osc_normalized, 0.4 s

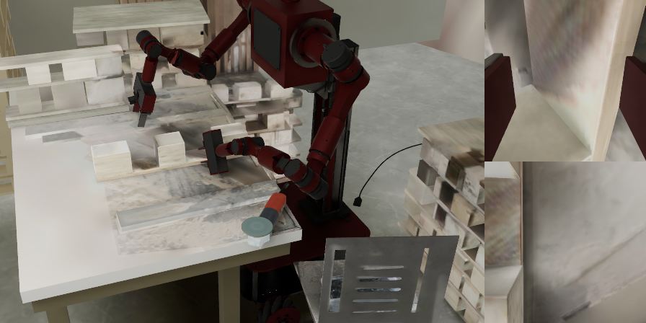R 566 -118 179, 24 -16 -96, -8 -99 14, 91. L 366 37 44, 15 -82 -55, 3 56 -83, 45. Camera 1002 1906 1270, -33 -78 -54, -92 39 0

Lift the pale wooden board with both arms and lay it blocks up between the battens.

[0.000, 0.000, 0.000, 0.000, 0.000, 0.000, -1.00, 0.005, 0.075, 0.110, -0.010, 0.015, 0.007, -0.26]
